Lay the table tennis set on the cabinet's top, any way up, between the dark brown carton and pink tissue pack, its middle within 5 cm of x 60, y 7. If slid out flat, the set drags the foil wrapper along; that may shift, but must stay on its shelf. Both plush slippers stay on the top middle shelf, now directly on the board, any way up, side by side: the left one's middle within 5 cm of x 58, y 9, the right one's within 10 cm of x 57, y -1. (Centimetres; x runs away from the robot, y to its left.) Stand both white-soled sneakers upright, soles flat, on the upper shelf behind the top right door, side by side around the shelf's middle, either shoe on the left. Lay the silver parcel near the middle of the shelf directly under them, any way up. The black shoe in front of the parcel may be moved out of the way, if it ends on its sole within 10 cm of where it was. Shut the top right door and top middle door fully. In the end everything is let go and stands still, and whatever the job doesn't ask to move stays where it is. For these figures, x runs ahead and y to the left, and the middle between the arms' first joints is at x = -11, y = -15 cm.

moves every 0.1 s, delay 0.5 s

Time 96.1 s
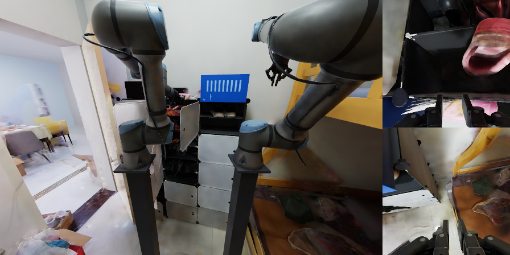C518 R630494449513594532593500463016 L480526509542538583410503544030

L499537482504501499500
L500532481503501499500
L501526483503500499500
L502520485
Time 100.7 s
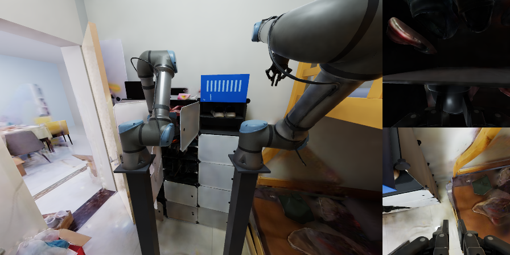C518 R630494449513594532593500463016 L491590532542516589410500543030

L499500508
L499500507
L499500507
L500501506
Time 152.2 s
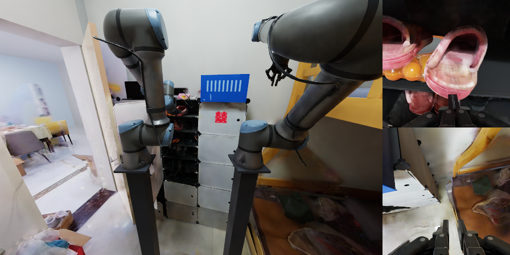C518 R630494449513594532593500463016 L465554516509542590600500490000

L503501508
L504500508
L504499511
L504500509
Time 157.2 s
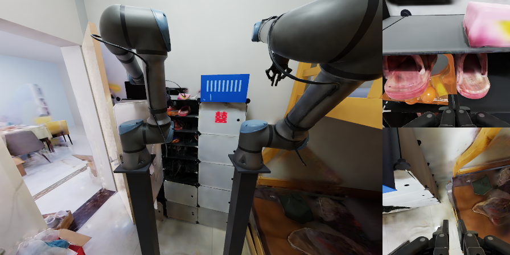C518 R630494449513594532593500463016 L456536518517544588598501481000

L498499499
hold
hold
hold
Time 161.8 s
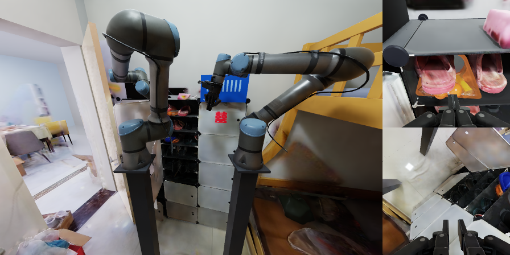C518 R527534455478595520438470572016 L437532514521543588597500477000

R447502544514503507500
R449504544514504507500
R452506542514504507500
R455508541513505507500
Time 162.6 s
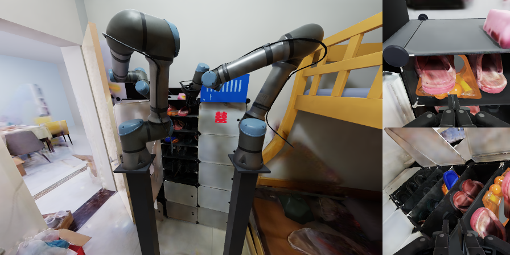C518 R489534486466579551450439561016 L437532514521543588597500477000

R478516527511506507500
R483517524511506507500
R487517522510506507500
R490518519509506506500
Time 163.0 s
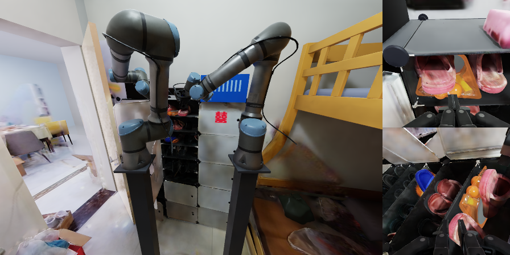C518 R474538500463566565460425553016 L437532514521543588597500477000

R494517516508506505500
R497517513507505505500
R500516511506505505500
R501515508506504505500
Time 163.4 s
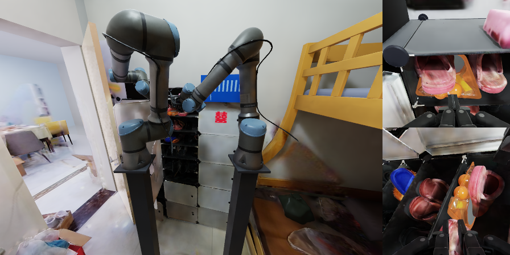C518 R467543509463553576472415545016 L437532514521543588597500477000

R502512507505504504500
R502510505504503503500
R502508504502502502500
R501505502
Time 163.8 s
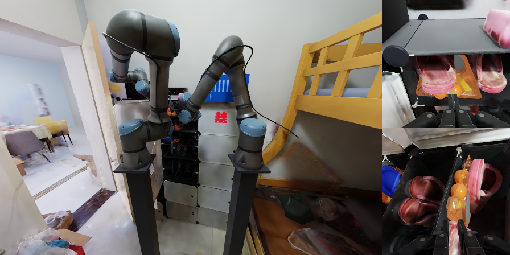C518 R465549515465542584481409538016 L437532514521543588597500477000

R500502501
hold
hold
hold
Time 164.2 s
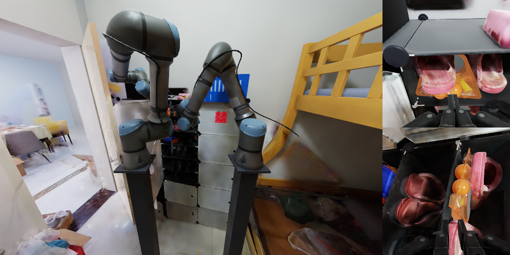C518 R466553517467535587487406533016 L437532514521543588597500477000

hold
R498502506
R496503511
R495504515499500499500
R495503515
R495503515498500499500
R495504515
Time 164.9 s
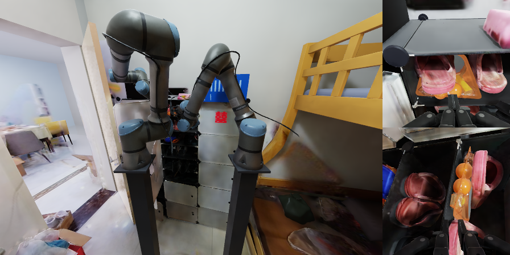C518 R466554518467535588488406533016 L437532514521543588597500477000

R495503513498500499500
R496504510
R497503508
R498503507
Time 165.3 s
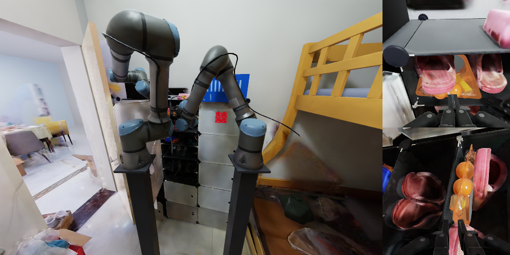C518 R464555523467536587487407533016 L437532514521543588597500477000

R499502507
R499502507
R499502507
R498502507
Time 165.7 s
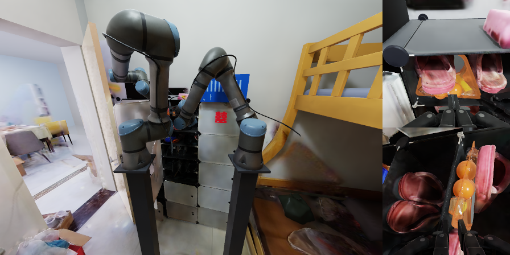C518 R462557527468538587486407535016 L437532514521543588597500477000

R498502506
R498501505
R498500504
R499500504
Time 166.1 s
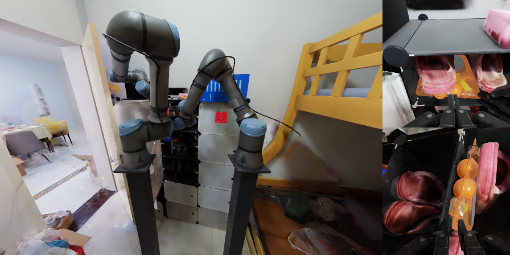C518 R462557530468538587486407535016 L437532514521543588597500477000

R499500504
R500498504
R499495504
R500495505
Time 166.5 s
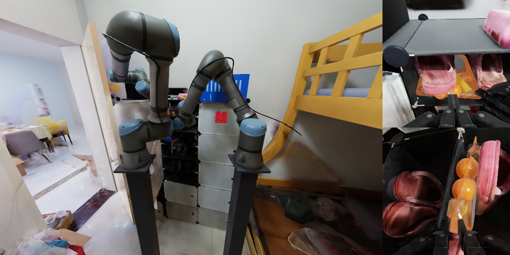C518 R461558532468538587486407535016 L437532514521543588597500477000

R499494505
R500496504
R499496503
R500497503
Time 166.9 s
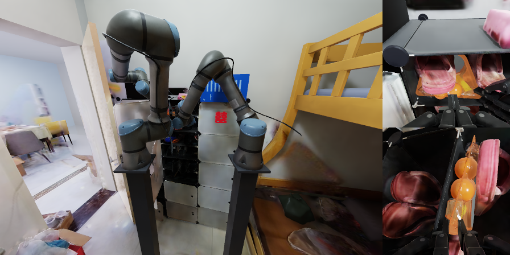C518 R461557533468538587486407535016 L437532514521543588597500477000

R499497503
R499497503
R499497502
R500499502
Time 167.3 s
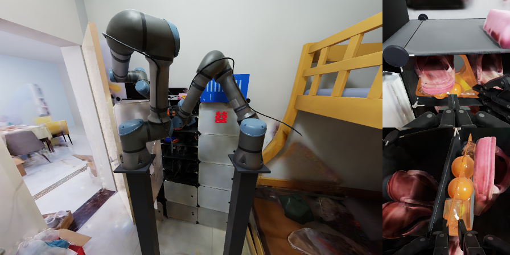C518 R461556535468538587486408535016 L437532514521543588597500477000

R500499501
hold
hold
hold
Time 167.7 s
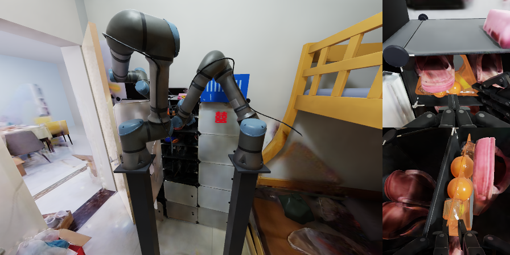C518 R460556536468538587486407535016 L437532514521543588597500477000

R500499500500500501484
R500499500500500501484
R500499500500500501485
R500501499500500500490
R500501499500500500491
R500501500500500500492
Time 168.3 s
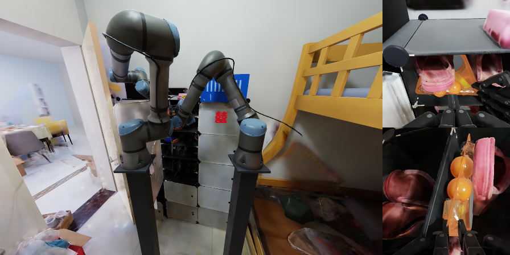C518 R460556536468538587486407535016 L437532514521543588597500477000

R500501500500500500492
hold
hold
hold
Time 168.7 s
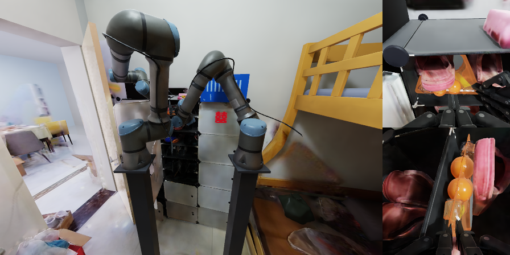C518 R460555536467537587487407535008 L437532514521543588597500477000

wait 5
R502500495503499501493
R503500491506498502493
R504500488507497503493
R503500490507497502493
R503500492505498502493
R502500493506498502494
R503500494507498503494
R503500494508498503495
R503500494507499503495
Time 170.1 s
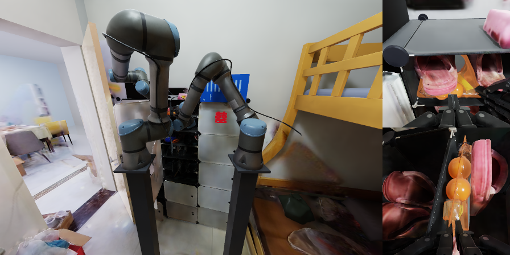C518 R461555533464531588489405529006 L437532514521543588597500477000

R502500495505499502495
R502500496505499502496
R502500496505499502496
R502499496506499503497
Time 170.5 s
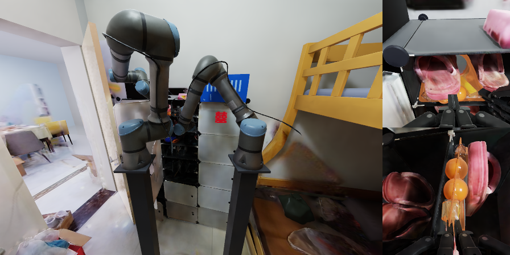C518 R462556531461523589491403521005 L437532514521543588597500477000

R501499496506499503497
R501499497505499502498
R500499497504499502498
R500499497504499501498
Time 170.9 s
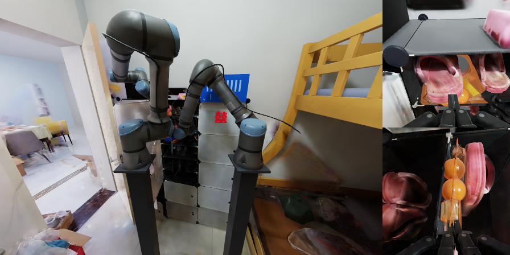C518 R463556529459515590494401514003 L437532514521543588597500477000

R500499498503499502499
R500499498503499501499
R500499498503499502499
R501498498504500502499
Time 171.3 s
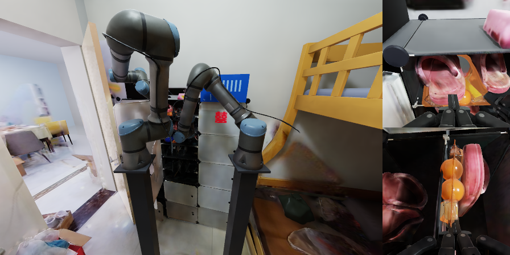C518 R464556528458508590497400507001 L437532514521543588597500477000

R501498498504500502499
R501498498504500502499
R501498498504499502498
R501498497504499502498
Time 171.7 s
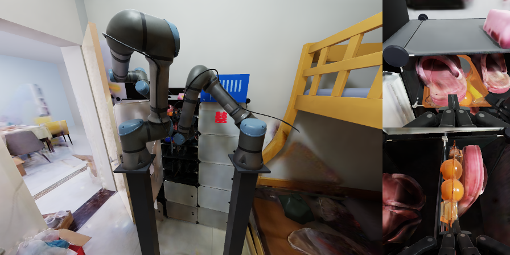C518 R464556527457504590498400503001 L437532514521543588597500477000

R501498497504499502498
R501498498504500503498
R500498499502500502498
hold
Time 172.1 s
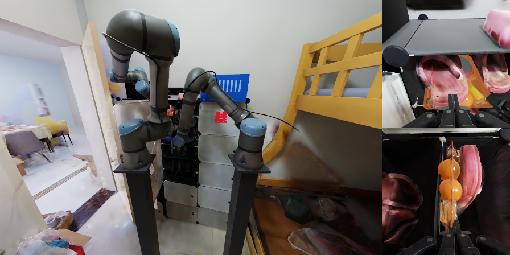C518 R465556526457500590500400499002 L437532514521543588597500477000

hold
R500497500
R500497500
hold
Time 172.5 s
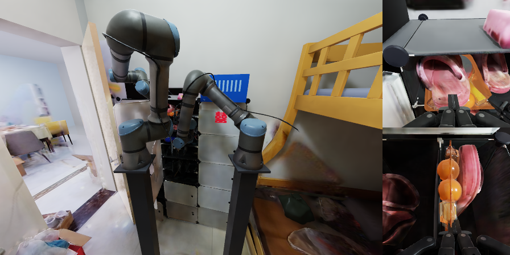C518 R465556525456494589502400494002 L437532514521543588597500477000

hold
hold
hold
L503503504502500500519
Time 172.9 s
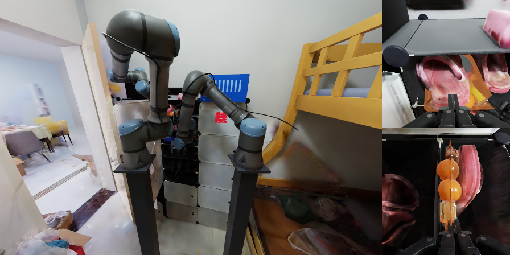C518 R465556525456494589502400494002 L437532514521543588597500477000

L506505508504500500519
L508508512505499499518
L506506509503499499505
L507507509503499499519
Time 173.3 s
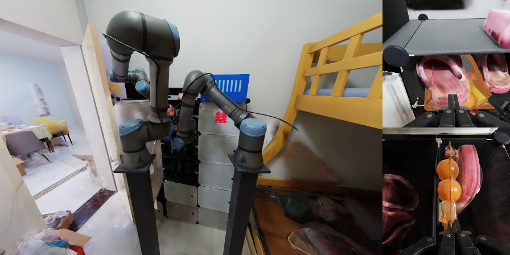C518 R465555525456494590503400494002 L437532514521543588597500477000

L507507510504499499519
L509509512505499498518
L506507509504499499505
L507507509503500499519
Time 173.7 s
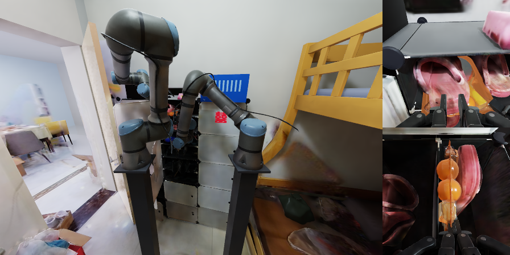C518 R465555525456493589503400494002 L439534517521539590597500477019

L507507510504499499519
L508508512504499498519
L506507509503499499509
L505505511502500499507
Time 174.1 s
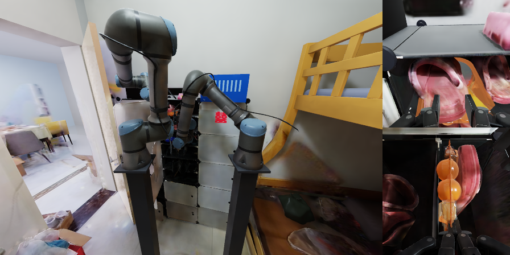C518 R465555525456493589503400494002 L441535520520534592598500479038

L505504513502500500507
L505503516502500499507
L504503516502499500500
L504503516502499499500
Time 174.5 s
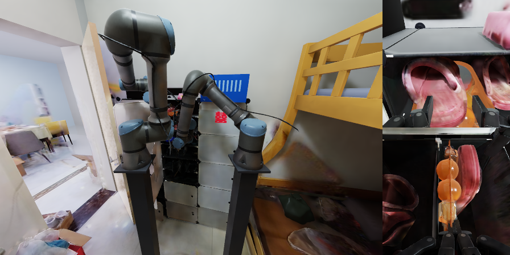C518 R465555525456493589503400494002 L444538524520529594598500480057

L504503514
L503502514502500499500
L503502515
L503502516
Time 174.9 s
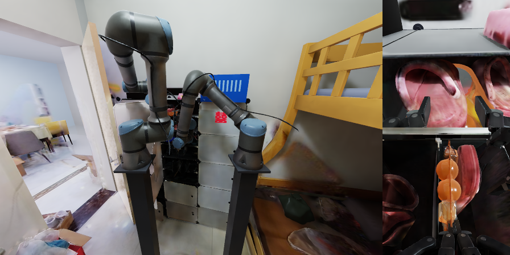C518 R465555525456493589503400494002 L446539529520526594598500480064

L503501517501500500500
L503501516
L503502516502500500500
L503502515
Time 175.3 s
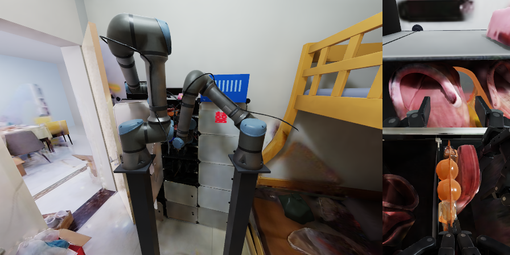C518 R465555525456493589503400494002 L447540534519524595598500480064

L502502511
L502501510501500499500
L502501509
L502501511
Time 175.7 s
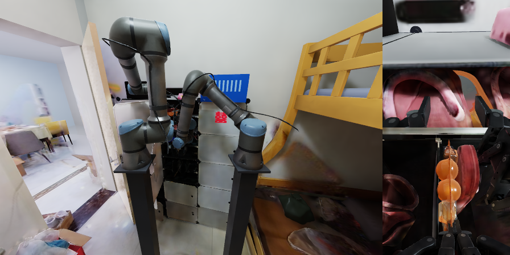C518 R465555525456493589503400494002 L448541540519522596598500480064

L501501510
L501501508501500500500
L501501507
L502501507
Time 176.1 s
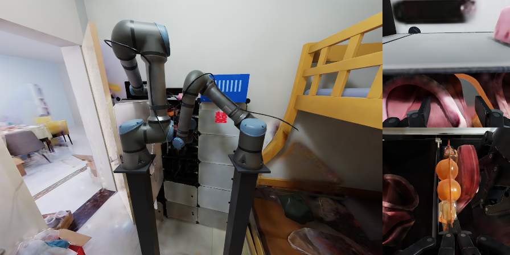C518 R465555525456493589503400494002 L449541544520521596598500480064

L501502507
L501500506
L500501505
L501500505501500500500
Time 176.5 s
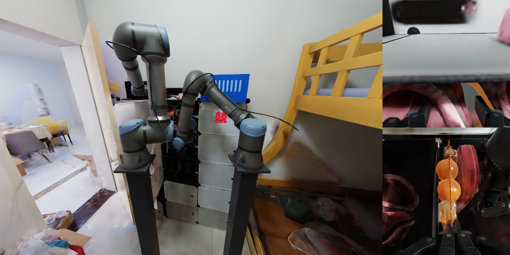C518 R465555525456493589503400494002 L449541547520520596598500480064

L501501504
L501500504
L500501504
L500501504
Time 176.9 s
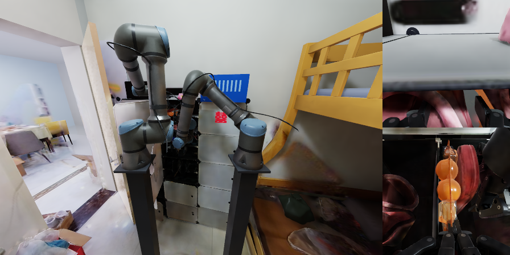C518 R465555525456493589503400494002 L450541549520519596598500480064

L500501503
L501501503
L500500503
L501500503
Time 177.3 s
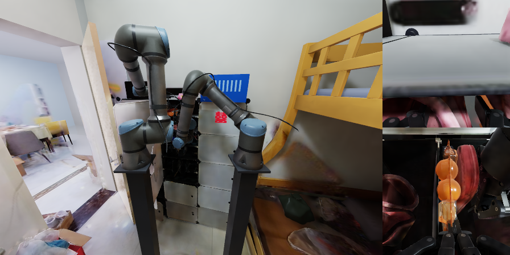C518 R465555525456493589503400494002 L450542551520519596598500480064

L500500503
L500501503501500500500
L500501503
L500501503
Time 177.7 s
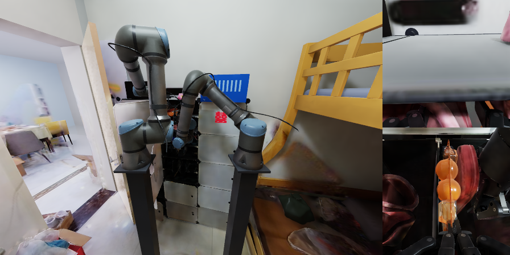C518 R465555525456493589503400494002 L450542552520519596598500480064

L501502503
L500501502
hold
hold
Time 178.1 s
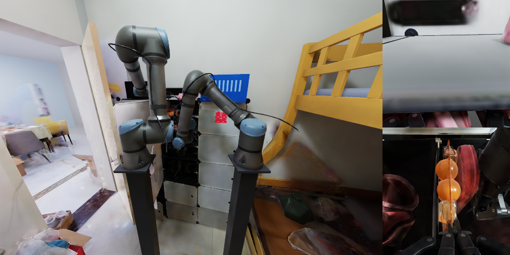C518 R465555525456493589503400494002 L451542553520518596598500480064

hold
L500500500500500499460
L500500500500500499460
L500500500500500500460
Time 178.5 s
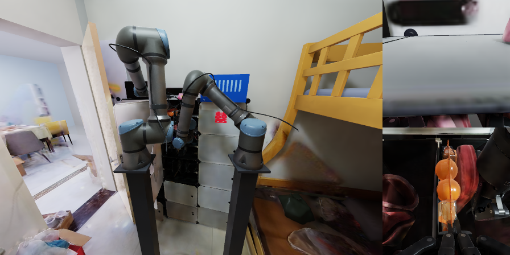C518 R465555525456493590503400494002 L451542553520518596598501480064

L500501500500500500470
L500501500500500500486
L500501500500500500492
hold
hold
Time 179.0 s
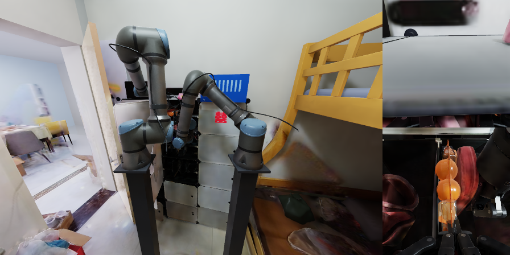C518 R465555525456493590503400494003 L451542554520517596598500480038

hold
hold
hold
hold
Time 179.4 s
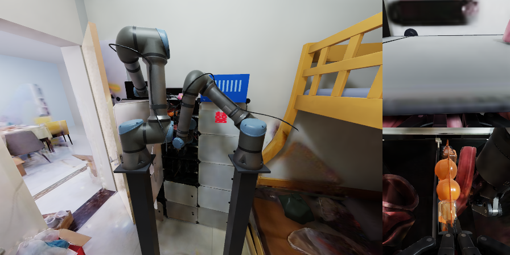C518 R465555525456493590503400494003 L451542554520517596598500480017

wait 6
R501500494500499500497 L499500500
R502500488 L498500500
R503500483501498500497 L498500501
R503500483501498500497 L497500501
R503500483501497500497 L498500501
R502501483 L497499501
R502500484500498500497 L498499500
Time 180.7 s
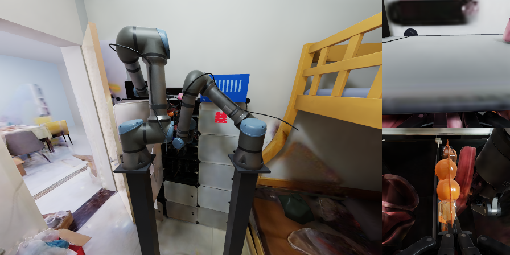C518 R465555524455493589503400494003 L451542554520517596598500480016

R502500489 L498499501
R502500490
R502500490500499501497 L499499501
R502500488 L499499500
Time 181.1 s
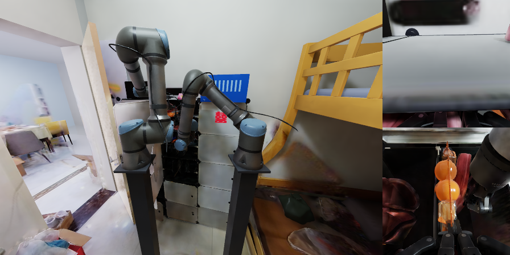C518 R467555518453493588503400493003 L450542554520518596598500480016

R502499489500498500497 L498499501
R501500490 L499499501
R502500491 L499498501
R501500492501499500497 L499498500
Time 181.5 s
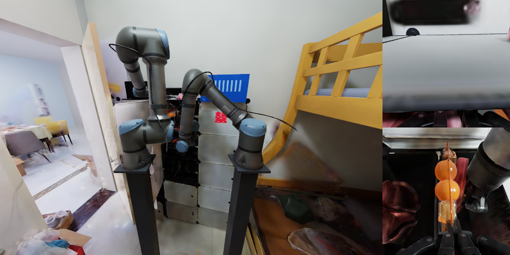C518 R467555514452493587503400493003 L449542554520518596598500480016

R502500493 L499498500
R501500494 L499498500
R501502494 L499499500
R501501495500499500497
